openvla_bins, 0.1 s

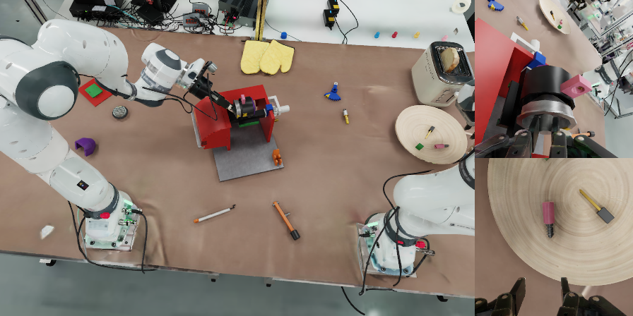R 943 -105 1161, 22 53 82, -10 -82 56, 42. L -16 -180 1066, 80 50 33, 19 30 -93, 16. Camera 1110, 1 -44 -90

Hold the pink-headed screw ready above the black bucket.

128 128 128 128 128 128 127 128 128 128 128 128 128 1
